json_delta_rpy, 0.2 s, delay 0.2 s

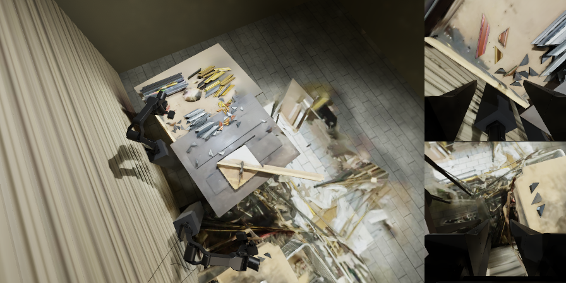R 340 -545 130, 40 -8 -91, -20 -98 -1, 38. L 178 500 129, 1 2 -100, 75 -66 -1, 86. Camera 296 -107 1340, 10 22 -97, 91 -42 0

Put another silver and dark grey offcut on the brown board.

{"right": {"position": {"x": 3.6, "y": 53.8, "z": 0.5}, "rotation": {"roll": -0.3, "pitch": 0.2, "yaw": 9.0}, "grip": 0.44}}
